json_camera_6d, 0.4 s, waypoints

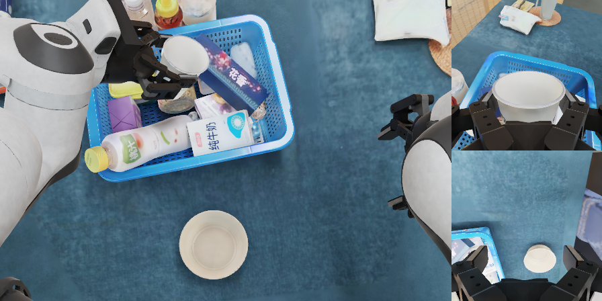R 220 25 746, -24 30 92, 7 95 -29, 85. L -72 -143 893, 74 -7 66, 41 83 -37, 69. Camera 1031, 0 -29 -96
{"right": {"position": [0.220, 0.025, 0.746], "rotation": [0.968, 0.007, 0.253, 0.069, 0.954, -0.293], "gripper": 0.085}, "left": {"position": [-0.072, -0.143, 0.893], "rotation": [0.528, -0.548, -0.649, 0.408, 0.834, -0.372], "gripper": 0.069}}

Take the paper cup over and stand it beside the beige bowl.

{"right": {"position": [0.131, -0.005, 0.795], "rotation": [0.730, 0.151, 0.666, 0.073, 0.952, -0.297], "gripper": 0.085}, "left": {"position": [-0.028, -0.061, 0.844], "rotation": [0.208, -0.377, -0.903, 0.176, 0.922, -0.344], "gripper": 0.069}}
